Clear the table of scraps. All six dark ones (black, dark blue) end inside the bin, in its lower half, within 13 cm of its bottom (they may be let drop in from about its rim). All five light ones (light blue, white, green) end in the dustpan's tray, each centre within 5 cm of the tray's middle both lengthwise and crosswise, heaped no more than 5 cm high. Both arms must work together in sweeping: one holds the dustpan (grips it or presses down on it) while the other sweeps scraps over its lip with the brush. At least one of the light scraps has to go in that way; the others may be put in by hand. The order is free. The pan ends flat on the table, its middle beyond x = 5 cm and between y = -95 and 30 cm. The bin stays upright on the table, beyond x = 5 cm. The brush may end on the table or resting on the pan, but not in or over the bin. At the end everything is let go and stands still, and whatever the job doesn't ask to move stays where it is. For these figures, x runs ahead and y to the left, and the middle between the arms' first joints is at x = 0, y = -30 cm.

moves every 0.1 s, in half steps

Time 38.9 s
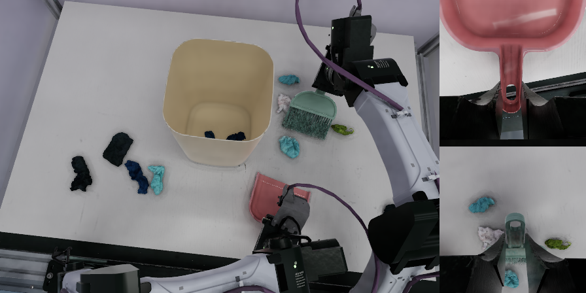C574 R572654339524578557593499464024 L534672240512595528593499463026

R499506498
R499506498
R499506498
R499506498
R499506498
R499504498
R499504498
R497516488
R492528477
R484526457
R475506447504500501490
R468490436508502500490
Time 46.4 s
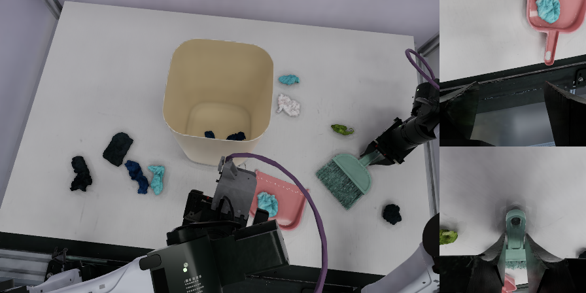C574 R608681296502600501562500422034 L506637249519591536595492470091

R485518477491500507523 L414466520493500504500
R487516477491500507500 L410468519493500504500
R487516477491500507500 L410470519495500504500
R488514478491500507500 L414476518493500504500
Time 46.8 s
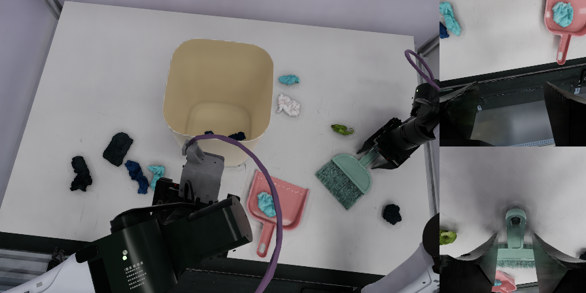C574 R608681296501600501562500422046 L494632254519591537596491473091

R488504480491502505500 L410480519493500504500
R488494480491502505500 L410484521493500506500
R491490482491502505500 L416490517491500507500
R489474489493508504500 L415498522490500509500
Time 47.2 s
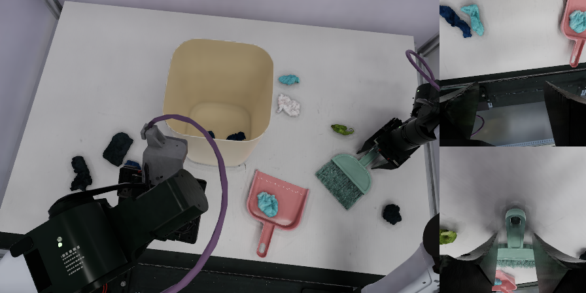C574 R607681295500600500562500422046 L481628259516591538597492478091

R486460496492514502500 L415504524488500510500
R489452505494516502500 L420510524489502511500
R488448524498526499508 L423516528485502513500
R481454530498532499508 L428522531483504513500
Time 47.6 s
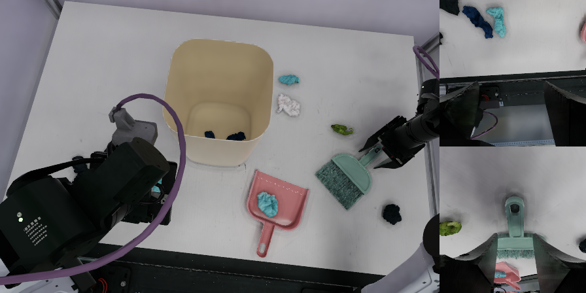C574 R607676296499600499557499418051 L469629265510593536599496483091

R476464527496536499506 L434524531482504511500
R468472528494538500500 L437534534478506512500
R463472533496542499500 L442542539477508513500
R466472534496542499500 L449546541474510511500
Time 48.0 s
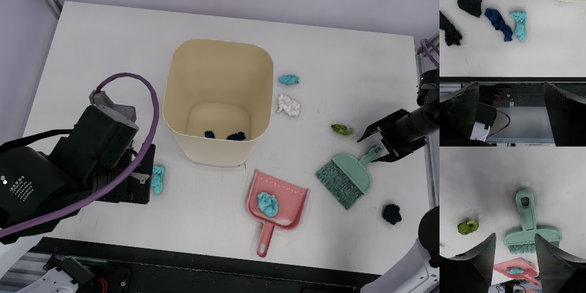C574 R604673301499600497543498410054 L458632272503595530599501487091

R465470537498544499500 L452550544474512509500
R463468537498544499500 L458550549474512505500
R464470535498542499500 L462546550478512502500
R462472535497544497500 L466550557479514500500
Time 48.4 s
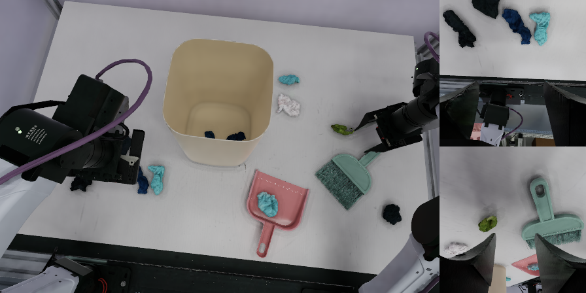C574 R601670306499600498527498404054 L449640279496598518599506486091

R462476534497546497500 L470552562482516497500
R464480529496544499500 L474548563484516494500
R466482528497544497500 L475550567486516494500
R470482527497546497500 L478552570487516491500
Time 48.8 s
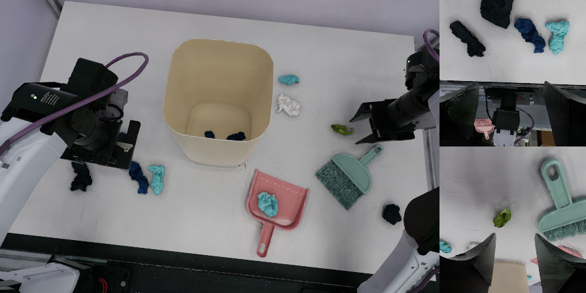C574 R596668311499600497508497400054 L443649286495600507598507481091

R472482525499544496500 L481548567491516490500
R473482524499544496500 L481552566492516488500
R475484522501540496500 L485552558492516488500
R479484520501538496500 L488548555494514487500
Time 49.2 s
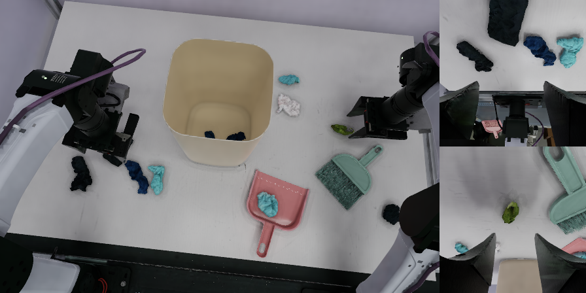C574 R593668313499600497491497400054 L439657294496600501597504476091

R481486516501530496500 L494536545497512488500
R485490514501526496500 L498530538499510488500
R489492513501520496500 L500524531499508490500
R491496513503518495500 L500524529499506490500
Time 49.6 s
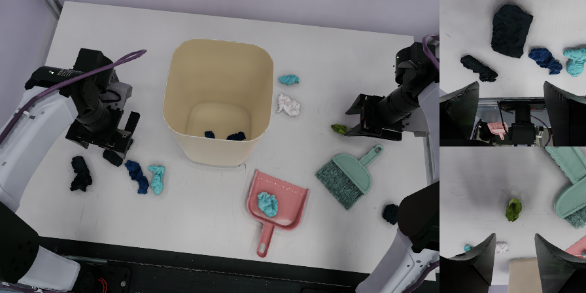C574 R592668315499600497480497402054 L437663297496600499596503472091

R491498511503516495500 L501524527499504490500
R491498511503514495500 L501522525499504490500
R490498507501510496500 L502516520499502490500
R491500507501508496500 L502514516499502490500
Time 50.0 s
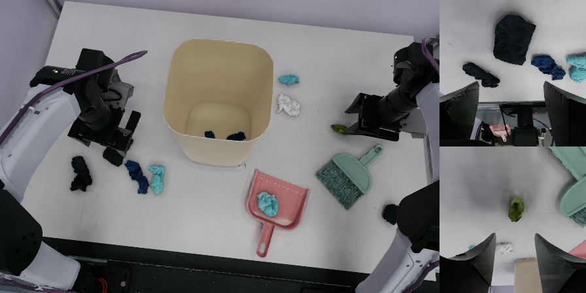C574 R592668316499600498475498403054 L437665299497600499596503471091

R491506505501506496500 L504516513499502490500
R493512504501506496500 L503518512497502490500
R492512502501506496500 L505518509497502490500
R493504504501504496500 L504516505495500491500
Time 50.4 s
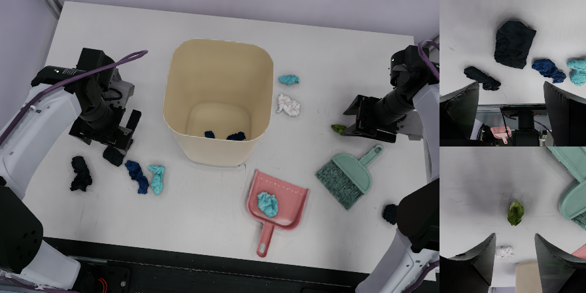C574 R591671315499600498474497404054 L437666300497600500595503470091

R493496506 L503514503495500491500
R493490506 L502512501495500491500
R493490506 L502510501495500491500
R493492506 L502512499495500491500
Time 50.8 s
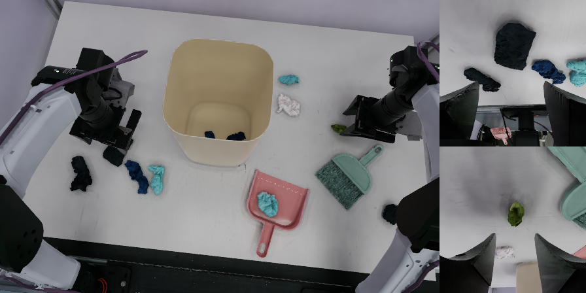C574 R591671316499600498473497404054 L437667300498600499596502470091

R495492504 L502510499496500493500
R499492504 L504506501496500495500
R505492503 L504502501
R507490502
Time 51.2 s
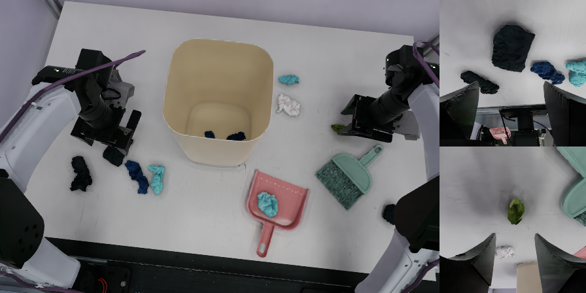C574 R590671316500600498473498404054 L437668300501600497596498471091

R505492503 L501496502
R502492501 L501494502
R501494498 L501494502
R501496496 L501494502
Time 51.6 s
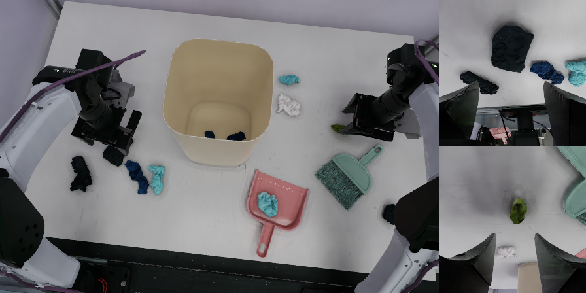C574 R590671317501600499472499404054 L437668300501600497596498471091

R501498496 L499494502
R501498498 L500496500
R501498498 L500496500
hold
hold
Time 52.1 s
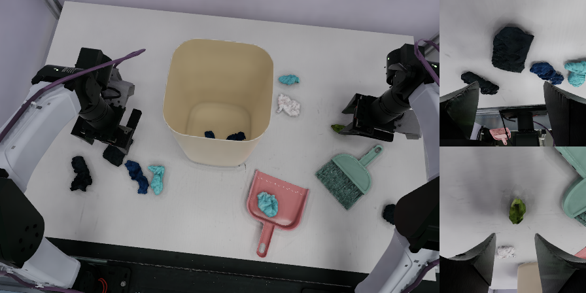C574 R590671316501600498472498404054 L437668301501600498596498471091

hold
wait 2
R501516498 L499512502500510500495
R505534496 L500526508500520500495
R505546495 L501538512500530500500
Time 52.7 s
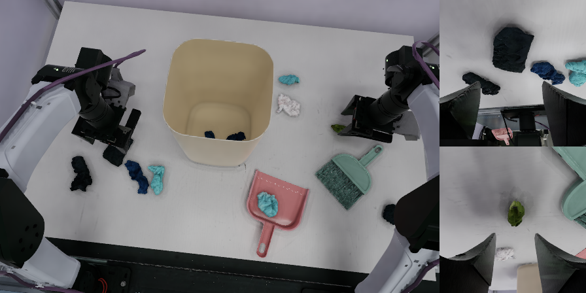C574 R590673315501600497472497404054 L437668301501600498594498467086

R506552498 L502550514498536501500
R505544505 L501560512500528500500
R505538509508500500500 L502564506500520500500
R505534509506500500500 L504558499500512500500
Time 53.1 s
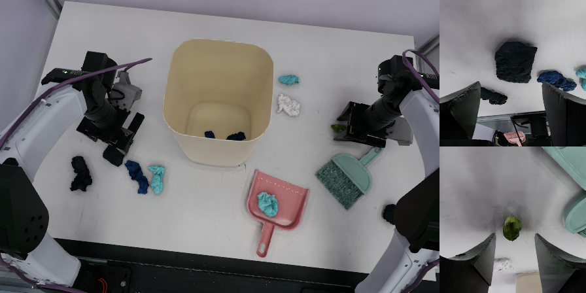C574 R590679314501600496472496404054 L436674303501600497591498458086

R503530510 L504550499500508500500
R503524510506500500495 L504542501500506500495
R502528506504500501495 L506540500500506500495
R502530501502500501490 L505536496500506500490
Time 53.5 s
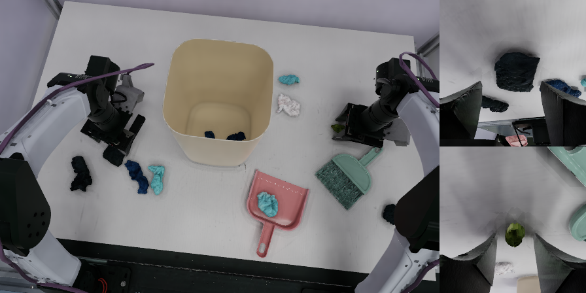C574 R590681315501600498472499404049 L436678303501600498590498457081

R502526501500500500490 L505534495498506501490
R501526498498500501490 L504528493498504501490
R501526498498500501490 L505522495498504501490
R503526497498500501490 L504520493498504501490
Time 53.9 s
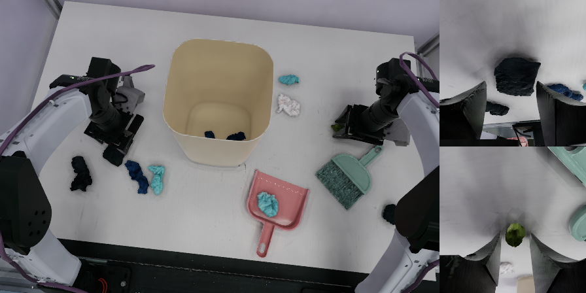C574 R590681315501600498472499404036 L436679304501600499590498457067

R503524497498500501490 L506520490498504501490
R501524498498500501490 L506520490496504501490
R501524498498500501490 L504516491496504501490
R502524499500500500490 L503514495498504501490
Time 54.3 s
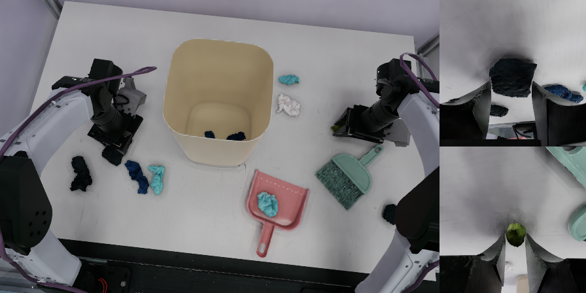C574 R590681315500600499472499404024 L437680303501600498590498456056

R502524499499500498490 L501514496498502501490
R502508501499500498490 L500494494498502501495
R502494501498500499495 L500476494498502501495
R504464501498500499495 L500438494498502501495
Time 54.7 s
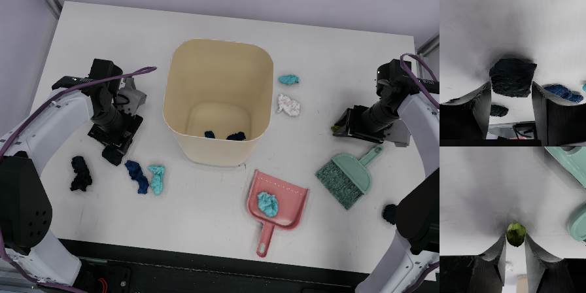C574 R590681315500600499472499404023 L437680303501600498589498455056

R504434501498500499495 L500402494498502501505
R505406503499500498505 L499368498
R503392497 L499350498
R500420485 L499378488
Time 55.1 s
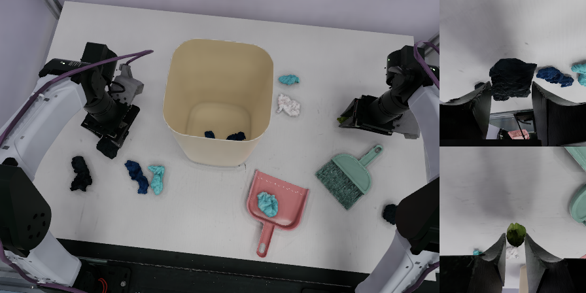C574 R591670318501600502472503404023 L437667306501600499589498455056

R498448480492500500500 L497416480
R497474476490500501500 L497452474
R499480482494500502500 L496468478
R500480492 L498470486
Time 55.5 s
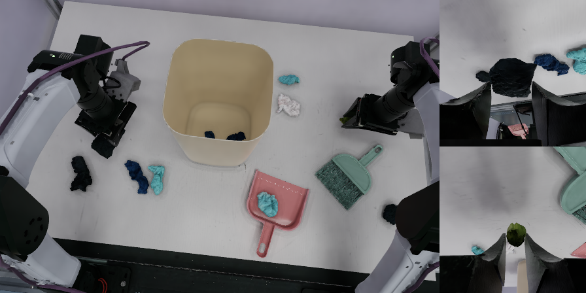C574 R591668316501600499472499404023 L437662304501600497589497455056

R501480496 L498470492
R499480496 L499472496
R500482500 L500474500
R500488500 L501482504
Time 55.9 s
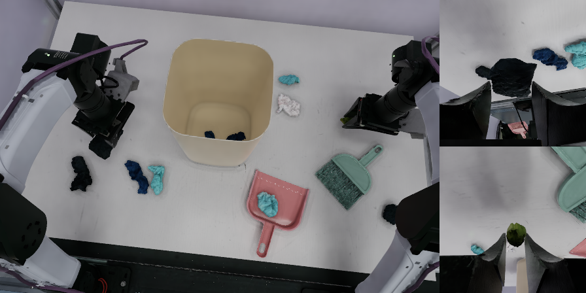C574 R591666316500600498472498404023 L437659303501600497589498455056

R500490500 L501492502
R500494500
R500494500 L500506500
R500494500 L501506502
R498494501 L501506502
R498494501 L501506502
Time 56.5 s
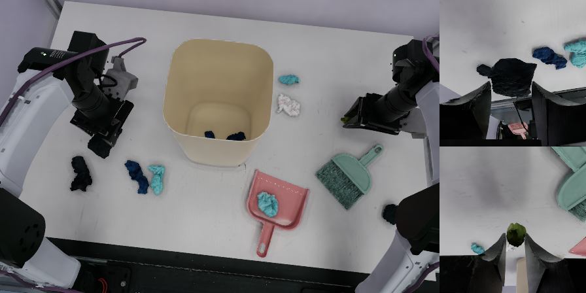C574 R591666316500600498472499404023 L437658303501600498589498455056

R498496501 L501506502
L501506502
L500506500
R500504500 L500506500
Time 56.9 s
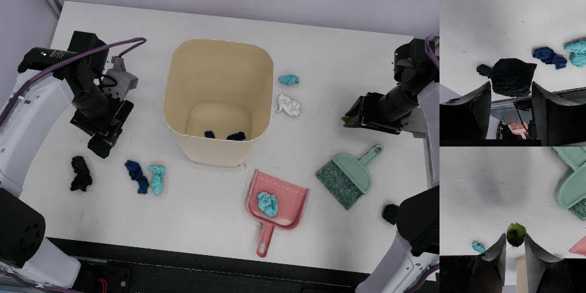C574 R591665316501600499472499404023 L437658303501600498589498454056

R500506500 L500506500
R494504493498496501500 L504494499500500500500
R486502487498492501500 L510484497503500497500
R471498469496484499500 L522458498509498493500
R461494457496478499500 L534430501516498489500
R458490462498478501500 L534424501519498486500
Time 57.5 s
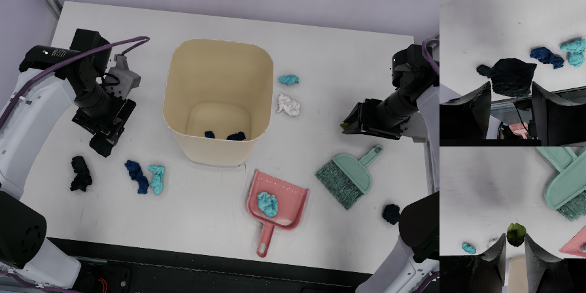C574 R588665310500600496477496403023 L439655304502600501588499453056

R448490463500472500500 L539408498522496483500
R445494459502468499500 L541402491524494481500
R440500448499466498500 L545398492523494479500
R455500465500474500500 L537422492518494483500
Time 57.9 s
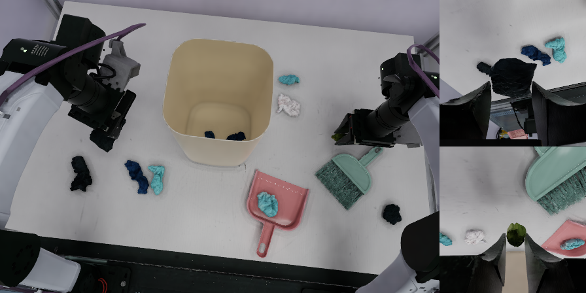C574 R581663303500600495491495401023 L444643304508599512588499452056

R455498467502472499500 L537422490517494481500
R454500463502472499500 L538420487517494481500
R445506443498468499500 L544408488523496477500
R453502459499474498500 L539422489519496480500
